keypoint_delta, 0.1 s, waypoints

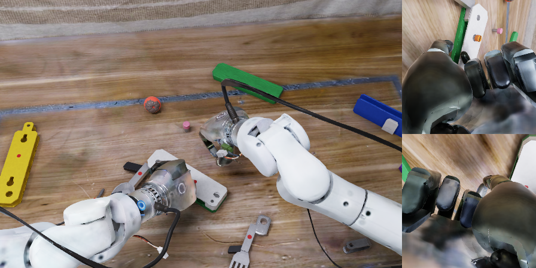R 31 820 511, -1 100 0, 30 0 -96, 0, tips -3 -155 237, -5 -159 236, 5 -144 145, 30 -140 147, 46 -147 132. L -65 830 434, -28 78 55, 79 -14 60, 21, tips -45 149 232, -43 179 230, -22 150 141, 1 149 140, 15 160 128. Camera 881, 0 82 57, 100 0 0

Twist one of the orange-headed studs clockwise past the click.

R501501499500501500500501500t500500500i500500500l500500500 L501483539504518479502517468t500501500i500500500
